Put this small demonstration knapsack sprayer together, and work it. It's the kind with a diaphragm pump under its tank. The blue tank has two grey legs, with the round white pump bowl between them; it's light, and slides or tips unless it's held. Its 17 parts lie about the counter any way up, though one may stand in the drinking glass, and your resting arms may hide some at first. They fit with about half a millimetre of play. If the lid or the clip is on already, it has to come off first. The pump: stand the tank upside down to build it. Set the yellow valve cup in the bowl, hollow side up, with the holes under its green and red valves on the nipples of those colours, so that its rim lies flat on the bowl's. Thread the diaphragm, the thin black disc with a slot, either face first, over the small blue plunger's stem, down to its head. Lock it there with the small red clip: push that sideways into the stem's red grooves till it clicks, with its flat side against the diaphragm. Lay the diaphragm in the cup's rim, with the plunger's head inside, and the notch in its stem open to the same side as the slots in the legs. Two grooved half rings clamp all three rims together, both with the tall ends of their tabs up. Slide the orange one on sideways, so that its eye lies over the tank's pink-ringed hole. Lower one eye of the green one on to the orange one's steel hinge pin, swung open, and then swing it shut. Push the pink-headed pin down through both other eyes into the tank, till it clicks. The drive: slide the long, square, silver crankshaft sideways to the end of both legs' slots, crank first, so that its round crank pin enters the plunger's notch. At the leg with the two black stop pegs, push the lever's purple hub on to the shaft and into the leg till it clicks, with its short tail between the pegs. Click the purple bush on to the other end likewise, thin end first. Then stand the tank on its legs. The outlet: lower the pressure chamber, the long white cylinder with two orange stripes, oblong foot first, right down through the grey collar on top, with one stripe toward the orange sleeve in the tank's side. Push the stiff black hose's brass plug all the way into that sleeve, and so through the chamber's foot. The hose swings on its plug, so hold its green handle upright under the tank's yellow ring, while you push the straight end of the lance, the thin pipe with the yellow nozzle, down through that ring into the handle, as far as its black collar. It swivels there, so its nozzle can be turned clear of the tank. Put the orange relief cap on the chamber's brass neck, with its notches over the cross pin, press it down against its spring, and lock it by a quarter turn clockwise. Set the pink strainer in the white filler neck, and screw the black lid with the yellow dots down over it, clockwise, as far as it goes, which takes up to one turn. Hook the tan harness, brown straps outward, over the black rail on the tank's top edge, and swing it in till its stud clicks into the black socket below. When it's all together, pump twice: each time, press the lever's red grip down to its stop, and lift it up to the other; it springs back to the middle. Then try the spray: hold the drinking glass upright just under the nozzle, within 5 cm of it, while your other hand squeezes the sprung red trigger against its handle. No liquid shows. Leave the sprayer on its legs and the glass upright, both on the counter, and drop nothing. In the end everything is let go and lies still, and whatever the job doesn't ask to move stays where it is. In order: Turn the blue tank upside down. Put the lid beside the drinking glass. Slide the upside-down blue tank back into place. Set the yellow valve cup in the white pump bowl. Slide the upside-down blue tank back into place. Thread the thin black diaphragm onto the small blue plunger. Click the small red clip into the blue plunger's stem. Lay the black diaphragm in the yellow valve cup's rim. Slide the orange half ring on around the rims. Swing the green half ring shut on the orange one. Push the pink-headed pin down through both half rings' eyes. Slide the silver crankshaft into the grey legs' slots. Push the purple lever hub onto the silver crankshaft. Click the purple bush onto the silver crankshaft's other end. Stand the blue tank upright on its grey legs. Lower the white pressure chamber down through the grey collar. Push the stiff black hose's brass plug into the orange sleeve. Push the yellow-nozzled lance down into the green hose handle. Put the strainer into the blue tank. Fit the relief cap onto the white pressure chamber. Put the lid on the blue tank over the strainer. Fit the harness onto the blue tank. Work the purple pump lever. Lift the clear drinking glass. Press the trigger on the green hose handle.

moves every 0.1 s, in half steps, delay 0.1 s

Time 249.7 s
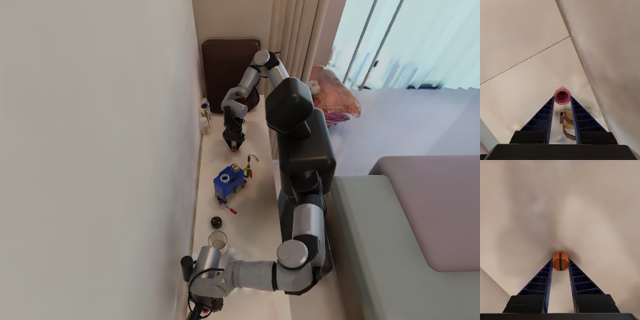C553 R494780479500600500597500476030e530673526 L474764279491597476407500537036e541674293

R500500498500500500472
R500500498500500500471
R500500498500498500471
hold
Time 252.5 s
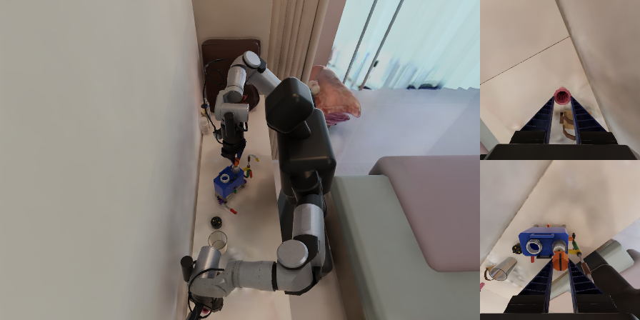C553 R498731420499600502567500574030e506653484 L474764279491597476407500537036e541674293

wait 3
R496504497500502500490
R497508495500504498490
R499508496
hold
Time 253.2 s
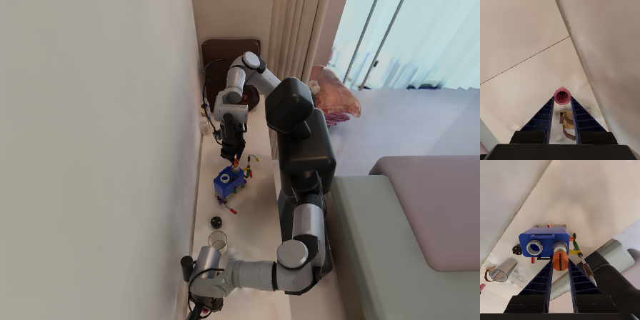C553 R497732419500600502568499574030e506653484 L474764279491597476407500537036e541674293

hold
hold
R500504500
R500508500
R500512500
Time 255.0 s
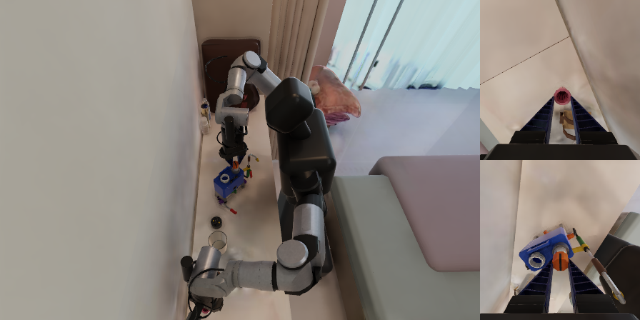C553 R498736419501600502596499528030e507651484 L474764279491597476407500537036e541674293

R502500502502558500490
R502500502500558500490
R500500502500560500490
R502500502502560500490
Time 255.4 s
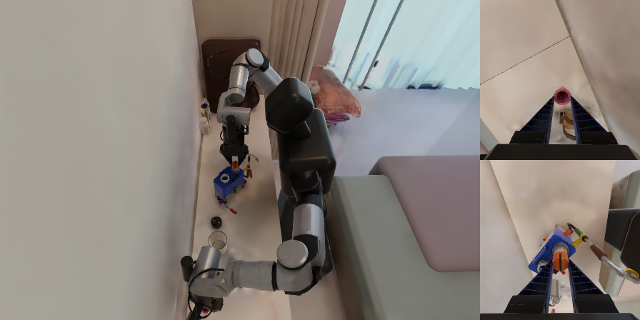C553 R498736419501600501599499483030e510648484 L474764279491597476407500537036e541674293

R502500502502560502490
R502500500502558502490
R502500500500558500490
R502502502500558500490
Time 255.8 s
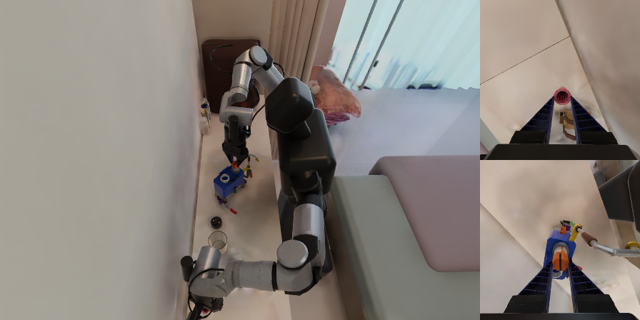C553 R498736419501600501581500441030e512644483 L474764279491597476407500537036e541674293

R502498502502532500490
R502496502
hold
hold
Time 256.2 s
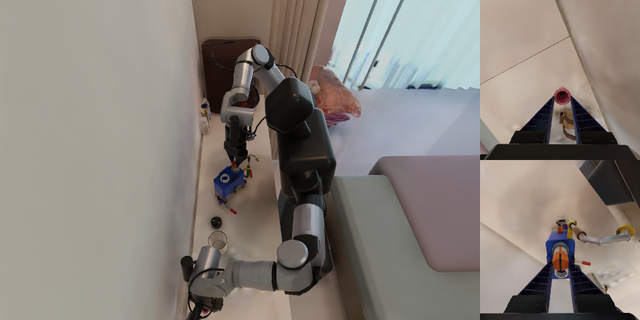C553 R498736419501600501572500431030e514643482 L474764279491597476407500537036e542674293

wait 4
R500498500500500500514 L504474544498504502490
R500500500500500500512 L507448589493508503490
R500500500500500500510 L504440619495516505490
L508444618497518506490
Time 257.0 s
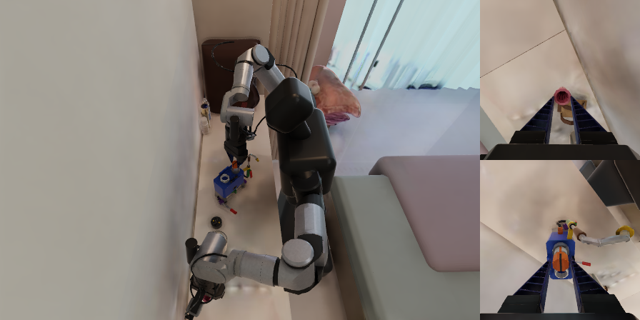C553 R498736419502600502572500431040e514642482 L475756293488596474409499541036e543671293

R498472498 L512452618497524504490
R498446498 L511458620500528502490
R497442528 L513464623502534502490
R500452565 L515466623502536502490
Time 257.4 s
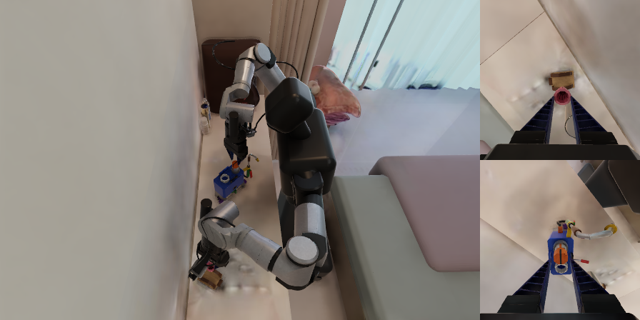C553 R498728422502600502572500431040e517642487 L478747317481595476418498556036e541670294

R503470600 L517468623502536502490
R504482615 L517468623502536502490e446514518
R505490623 L515468623500534500490e429518529
R507490624 L515474623500532498490
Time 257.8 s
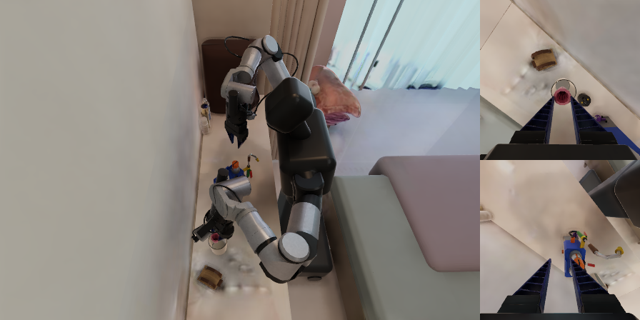C553 R498722444501600502573500431040e527645505 L481741342475595482434497575036e531670300

R506490625 L509472624500530498490
R505490623 L509472624500530498490
R502496572 L507470624500530498490
R501500518 L505472621498528498490
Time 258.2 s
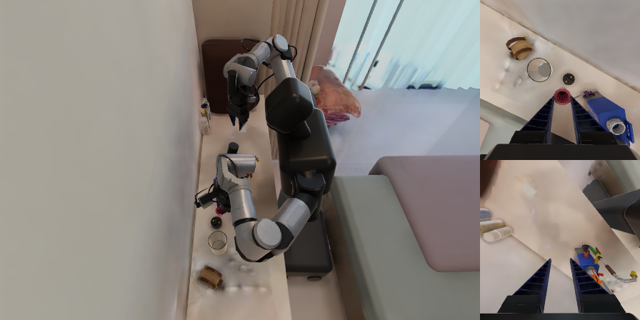C553 R499720467502600502572500431040e538652520 L484735368474596488452498587036e514670313

L505472623498526498490
L507472624499526496490
L507472624499528496490e467462606
L505474621499528496490e480458606
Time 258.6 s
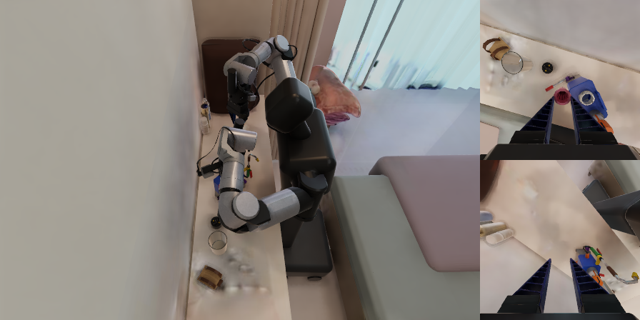C553 R499720467502600502572500431040e539653521 L485730393475597493470500596036e502668333

L502502586500518498490
L502534551500510498490
L501530518
L501512506
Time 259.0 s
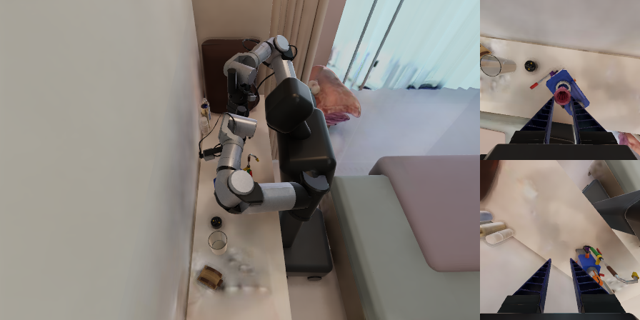C553 R499721466502600502572500431040e539653521 L486732406475597495480500598036e500665345

hold
hold
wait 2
L496514497
L494528497502500502490
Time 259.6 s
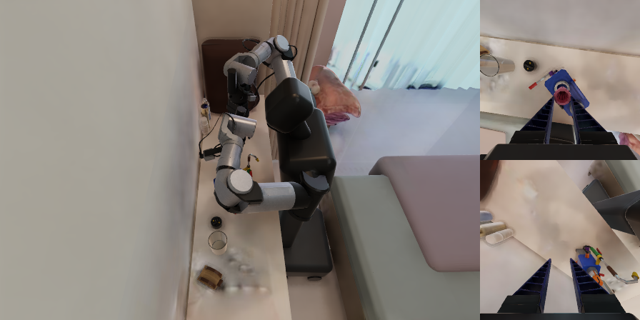C553 R499721466502600502572500431040e539653521 L485733406475597495480500598036e499666345

L498536498
L502536498e500502498
L502528498e502496500
L500520498
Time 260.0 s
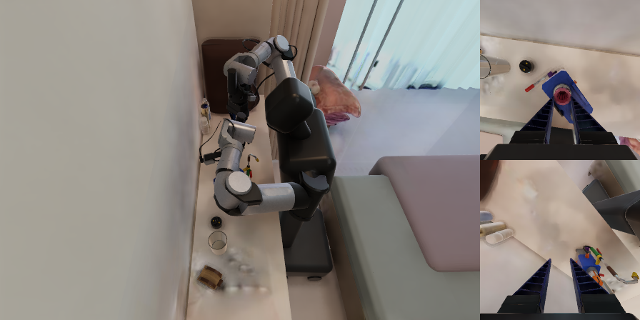C553 R499721466501600502572500431040e539653521 L485740406475597496480499598036e499668344

L500510498
L500504498
hold
hold
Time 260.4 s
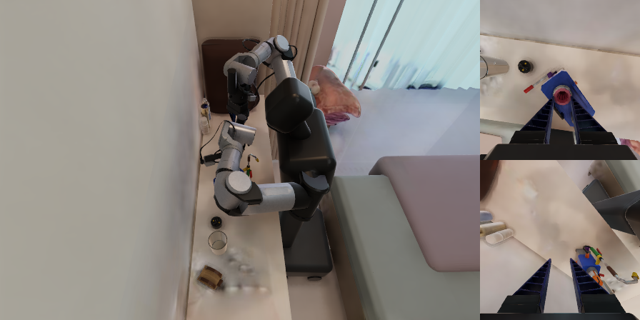C553 R499721466501600502572500431040e539653521 L485741406474597496480499598036e499668344

L500500500500500500514
L500500500500500500510
L500500500500500500508
hold
hold
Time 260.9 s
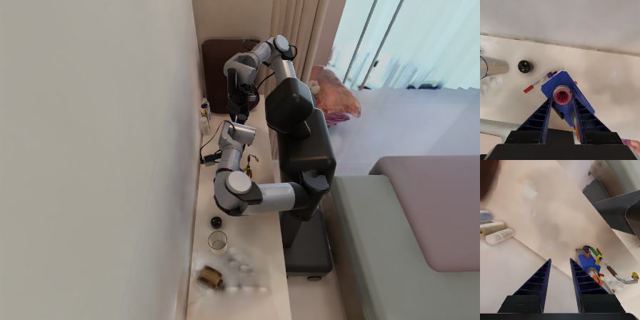C553 R499721466501600502572500431040e539653521 L485741406474597496480499598045e499667343

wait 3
L508472502
L516444503
L498464469516480501500
L483502430530458502500
L480546401528440493505
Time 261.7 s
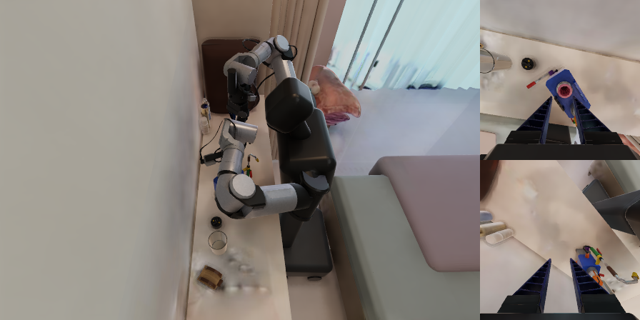C553 R499721466501600502572500431040e539653521 L484736399474597502465489593045e503667334

L482568401525434486505
L481584397517426477506
L481586397512424472500
L474588401502418470505e518558459
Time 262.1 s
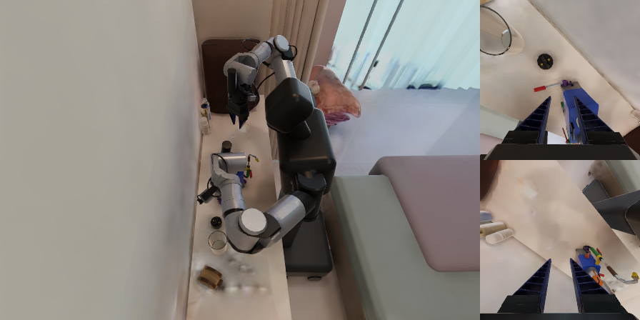C553 R499721466501600502572500431040e539653521 L480751379486599505422486561052e510675314

L470592401495414464500e501562482
L482556444498450477500
L492518480499484494500
hold
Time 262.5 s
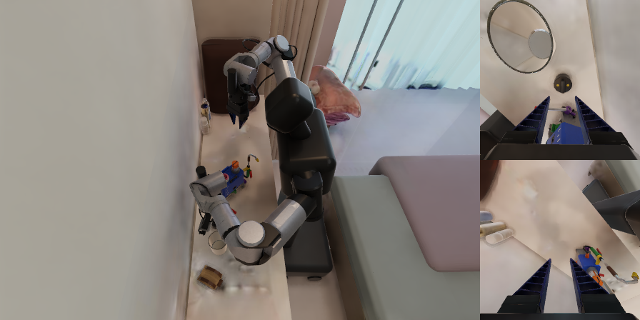C553 R499721466501600502572500431040e539653521 L477763366500600500404500528055e512683310

hold
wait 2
L498510500500500500485
L498522500500502500485
L502530498500502500474
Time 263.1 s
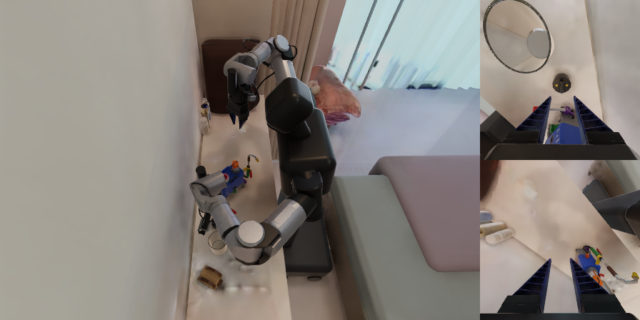C553 R499721466501600502572500431040e539653521 L476764366500600500404500528041e511683311

L502530500500502500482
L504538501500502498490
L504546501
L505534497
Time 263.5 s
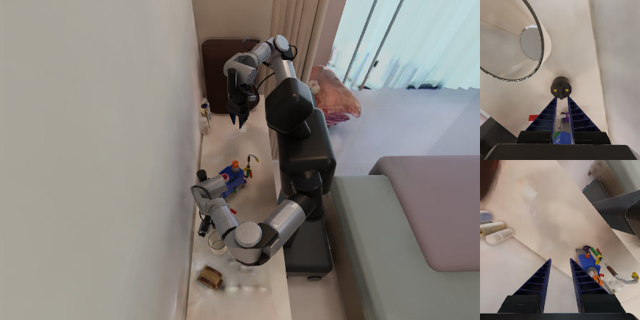C553 R499721466501600502572500431040e539653521 L476772366500600500404500529024e511686311

L504518499
L502506500
L502504500
L502502498500498500477
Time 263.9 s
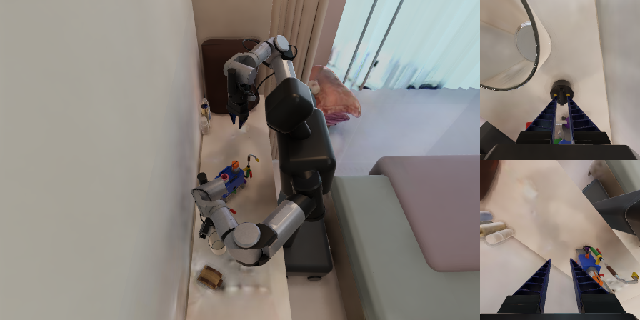C553 R499721466501600502572500431040e539653521 L476773366500600500404500529024e511688311

L502502498500498500477
L502502498500500500489
L502502498500502500494
L502502498500502500494
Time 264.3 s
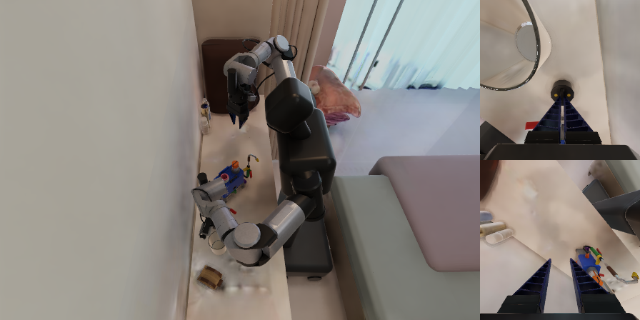C553 R499721466501600502572500431040e539653521 L476773366500600500404499529008e511687311

L502502498500500498494
L504502499
L502502498
hold
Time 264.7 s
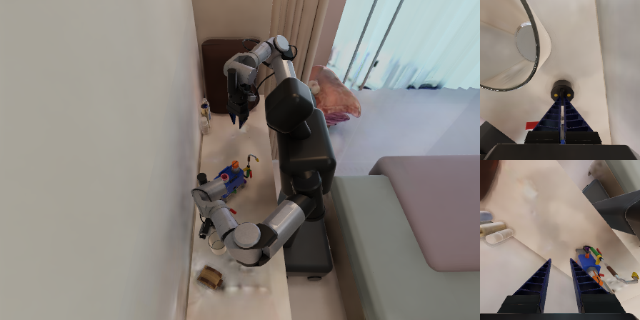C553 R499721466501600502572500431040e539653521 L476773366500600501404500529008e511686311

hold
L504502501
L504502501
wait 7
L504468503498496500494
L503432505500492502494
L499396528500464510493
L509386547497436514493
L517380562499428516493
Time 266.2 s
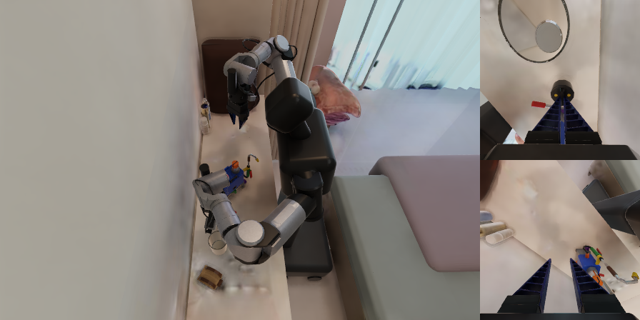C553 R499721466501600502572500431040e539653521 L479757371498600498400498500008e510680313

L518382565499422518493e480452543
L516386576499420514493e469452567
L518390589502420511493
L508412605506430501493
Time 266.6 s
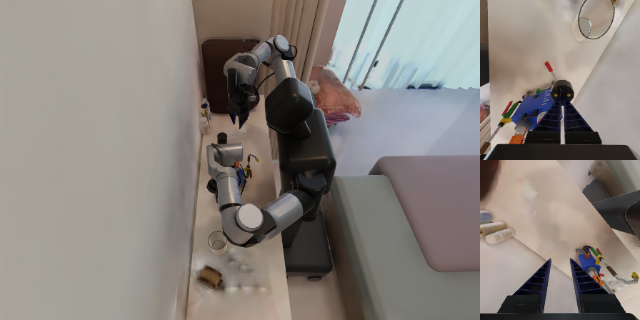C553 R499721466501600502572500431040e539653521 L485735386493600494418491443008e505671325

L504436617511442494493
L496486593512462492493
L494526564509478494493
L494526529505488497493e497498516
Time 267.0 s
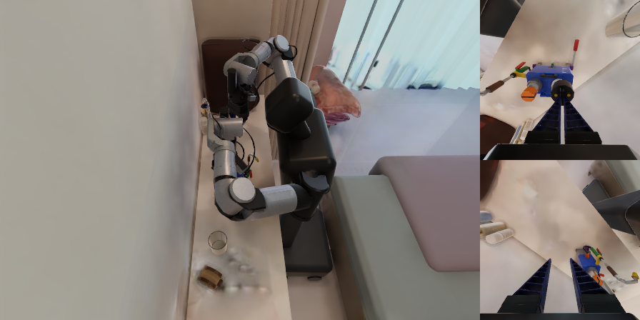C553 R499721466501600502572500431040e539653521 L486732405500600500439499421008e501666339

L496506509e504488503
L492492500
L496494501
L496494501
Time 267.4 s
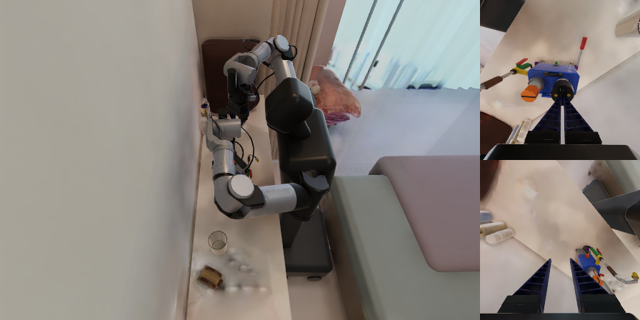C553 R499721466501600502572500431040e539653521 L486733406500600500440500420008e500666341

L496494501
L496494501
L496494501
L496496501
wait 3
L500504500502502502493
L502512500
L504512499
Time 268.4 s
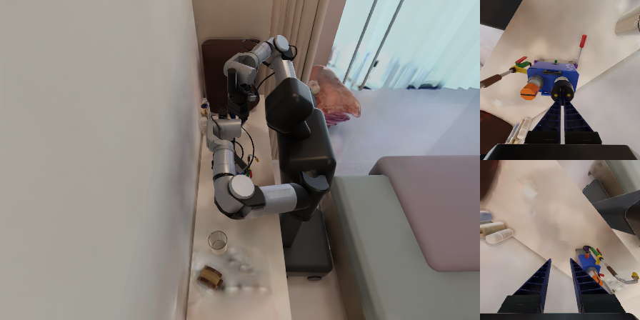C553 R499721466501600502572500431040e539653521 L485733406498600501439500421008e500666340

L503506496
L502508498
L502512498
L502514498
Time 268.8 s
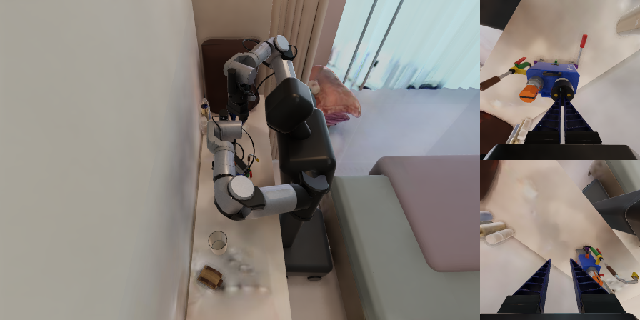C553 R499721466501600502572500431040e539653521 L485734406498600501439500421008e500666340

L502514498
L502514498e502494502
L502512498e502494502
L500506498
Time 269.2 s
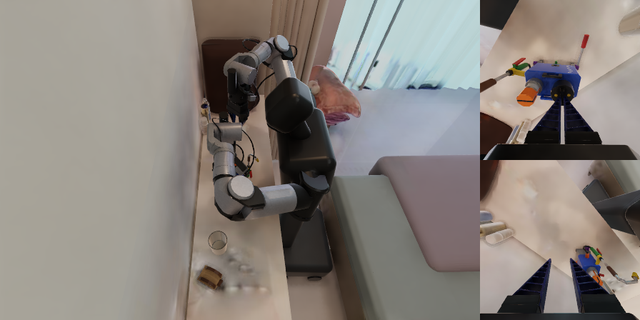C553 R499721466501600502572500431040e539653521 L485737406499600501439500421008e500667340

hold
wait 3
L500504498498532500493
L500504498498562500493
L500502500500538500493
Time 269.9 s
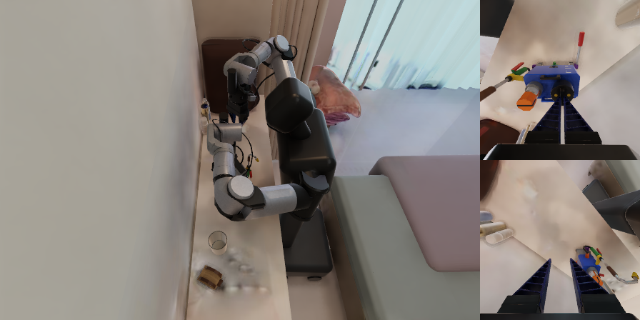C553 R499721466501600502572500431040e539653521 L485737406499600501422499437008e500667339

L500502500500506500493
L500502500500530500493
L500502498500560500493
L500502498500568498493
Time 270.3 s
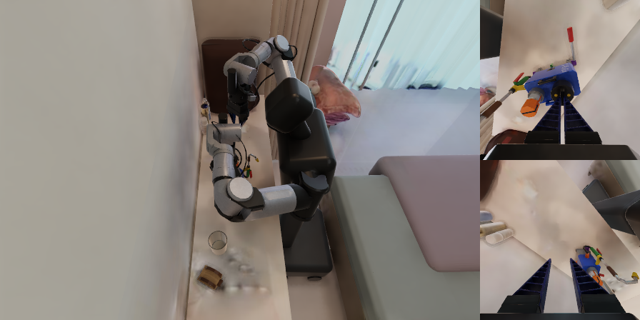C553 R499721466501600502572500431040e539653521 L485737406498600501409499459008e499669339

L500502498500566498493
L500502500500566498493
L500502500500568500493
L500502500500568500493
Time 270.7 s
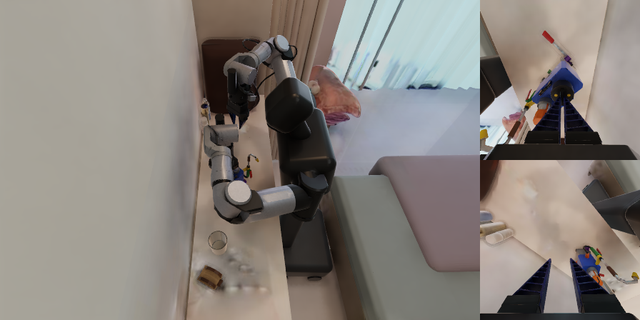C553 R499721466501600502572500431040e539653521 L485738406499600502401499510008e499672339

L500502500500568500494
L500502500500566498494
L500502500498566498494
L500502500500568500493
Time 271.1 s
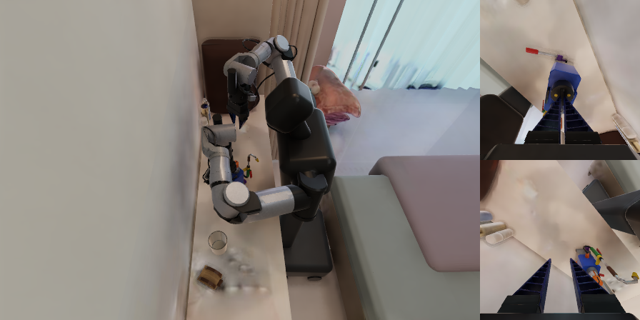C553 R499721466501600502572500431040e539653521 L485738406500600501419499558008e498674340

L500502500500568500493
L500502500500568498493e500492510
L500502500498568498494e500488510
L500502500498566500493
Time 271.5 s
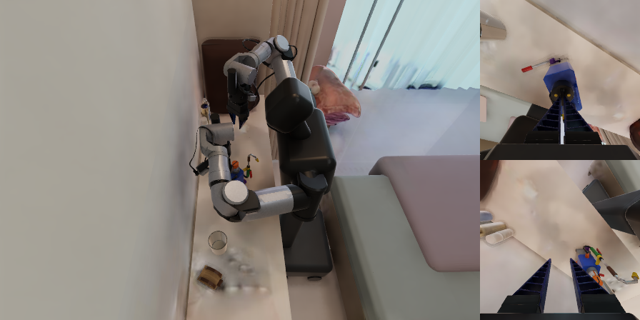C553 R499721466501600502572500431040e539653521 L485738406501600501459499591008e497675342

L500502500500566500493
L500502500500568498493
L500502500500568498494
L500502500500568500494e502486511
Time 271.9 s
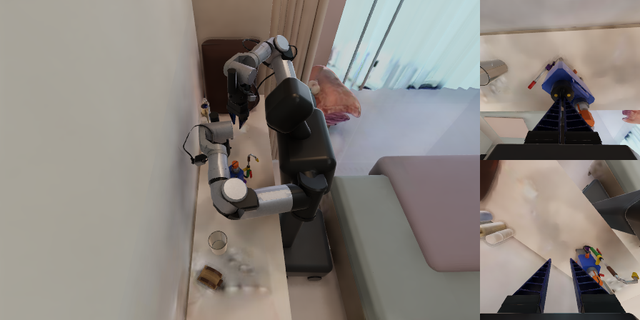C553 R499721466501600502572500431040e539653521 L485738406501600501509499600008e497674344

L502502500500566500493e502482509
L500502500498566500493
L500502500498568500493
L500500500500568500493
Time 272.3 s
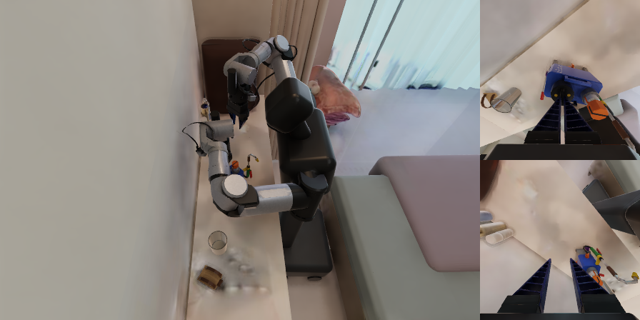C553 R499721466501600502572500431040e539653521 L485738406501600500557500582008e497673346

L502500500500568500493e503488505
L502502500500568500493e503484505
L502502500500568500493
L502500500500568500493
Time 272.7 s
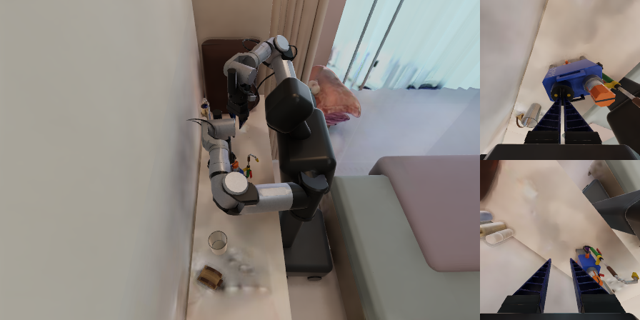C553 R499721466501600502572500431040e539653521 L485738406501600500590500543008e497672347

L502500500500570500493
L502500500500540500493
L504500501500508498494e504490501
Le504488501
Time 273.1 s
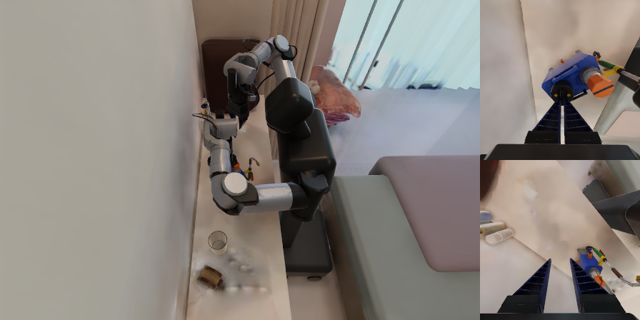C553 R499721466501600502572500431040e539653521 L485738406500600499599500514008e497672347

hold
hold
hold
R500496488500456500508 L502500500500500500514
R499492475500412500508 L502500500500500500514
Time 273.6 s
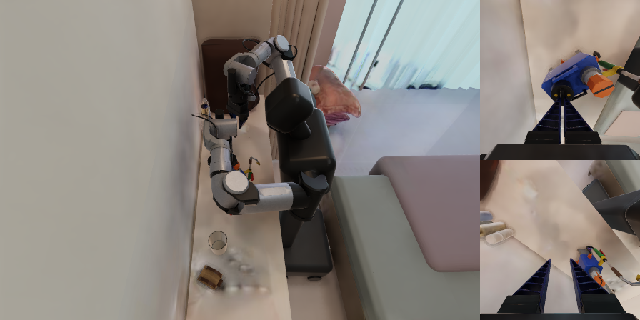C553 R499720466501600502581500441043e538653520 L485739406501600499599499514009e497671347

R499490465498400500513 L502500500500500500511
R500492459498400500509 Le508478502
R505494452498402502512 L498474498e512464502
R508496447498402502508 L495448495498498502500
